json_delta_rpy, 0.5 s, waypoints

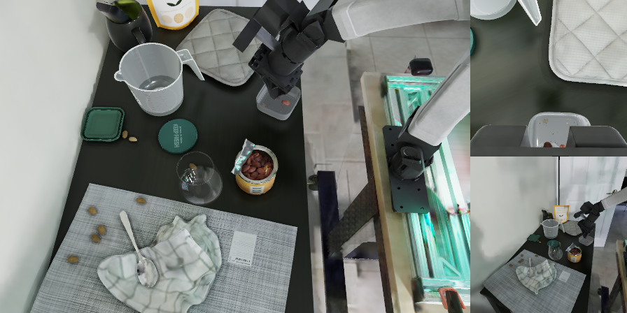R 274 -148 56, 40 -17 -90, -41 -91 -1, 9. Camera 325 349 703, 4 -46 -89, -100 -8 0

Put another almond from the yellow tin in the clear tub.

{"arm": {"position": {"x": -13.6, "y": 0.5, "z": -34.8}, "rotation": {"roll": 1.7, "pitch": 4.2, "yaw": -1.2}, "grip": 0.03}}
